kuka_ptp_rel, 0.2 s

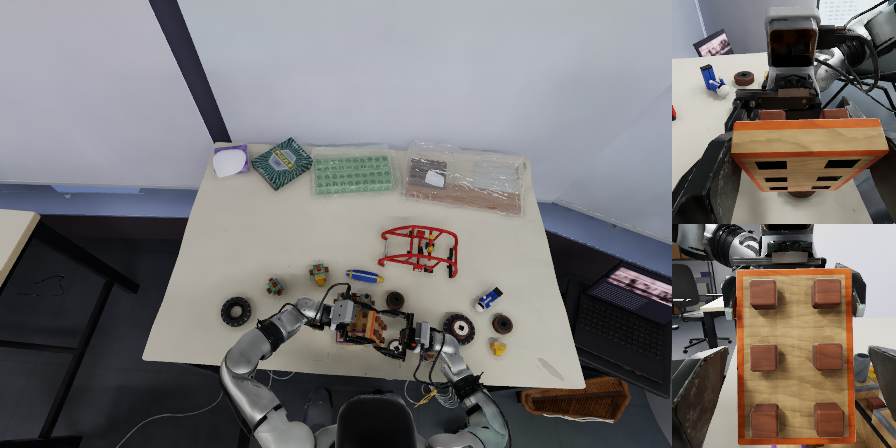R joints -25 -43 34 8 59 -21 60, 257 -36 142, 17 96 21, 99 -17 -3, 80. L joints -82 60 -91 4 -80 -18 -53, 258 -20 169, -16 -97 -18, -99 16 1, 63. Camera 71 60 1021, 48 2 -88, 4 -100 0

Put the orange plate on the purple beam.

R: PTP_REL {A1 0.12, A2 0.01, A3 0.01, A4 -0.02, A5 -0.06, A6 -0.06, A7 -0.01}
R: GRIP(80.8)
L: GRIP(49.9)
